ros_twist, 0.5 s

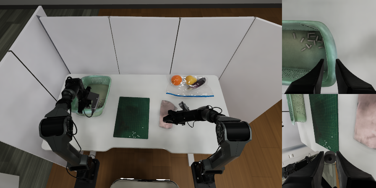R 258 -120 119, 10 79 -61, -8 -60 -79, 21. L 324 338 160, 4 0 -100, -99 12 -4, 19. Camera -131 -2 993, 54 3 -84, 3 -100 -2

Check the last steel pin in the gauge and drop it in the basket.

right_twist: {linear: {x: 0.080, y: -0.022, z: -0.040}, angular: {x: -0.70, y: 0.19, z: -0.17}}
right_gripper: {position: 0.000}
left_twist: {linear: {x: 0.000, y: 0.000, z: -0.002}, angular: {x: 0.00, y: 0.00, z: 0.00}}
left_gripper: {position: 0.020}
